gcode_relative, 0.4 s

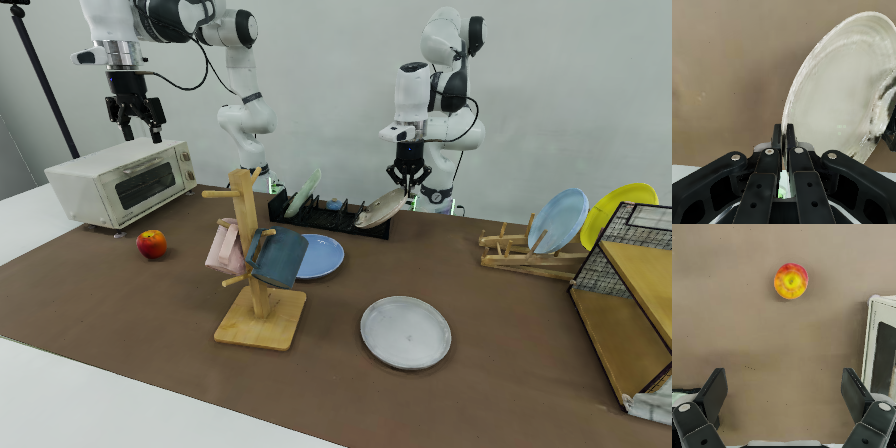R 567 -356 308, 6 2 -100, -6 -100 -3, 88. L 303 294 131, 1 7 -100, 1 -100 -7, 6. Camera 1190 318 529, -83 -23 -51, -27 96 0

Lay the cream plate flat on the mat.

T2 G91 G1 X-0.1 Y13.0 Z17.1 A0.0 B0.0 C0.0 S0.1
